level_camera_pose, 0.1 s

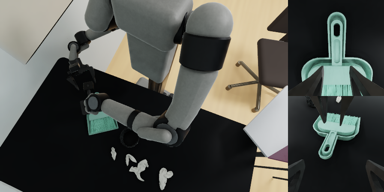R -299 775 342, 39 48 -79, -90 1 -44, 89. L -239 792 233, -7 96 28, 97 1 22, 37. Base. Camera 868, 0 94 34, 100 0 0
R425694335539548421410501456089 L440698308493596528597501522037 B500500500

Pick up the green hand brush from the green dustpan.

L440700309494596527598500522037
